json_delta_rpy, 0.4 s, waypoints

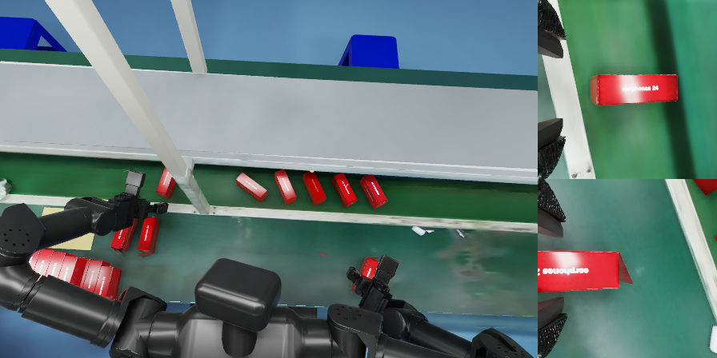R 189 -394 50, 39 -16 -91, -40 -92 -1, 64. L 406 376 82, 42 -9 -90, -21 -98 0, 64. Camera 71 -46 1277, 35 1 -94, 5 -100 1

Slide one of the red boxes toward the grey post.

{"right": {"position": {"x": -0.4, "y": -2.8, "z": -7.7}, "rotation": {"roll": -0.2, "pitch": 0.3, "yaw": -0.4}, "grip": 0.31}, "left": {"position": {"x": 0.2, "y": -0.3, "z": 0.0}, "rotation": {"roll": 0.0, "pitch": 0.1, "yaw": 0.0}}}
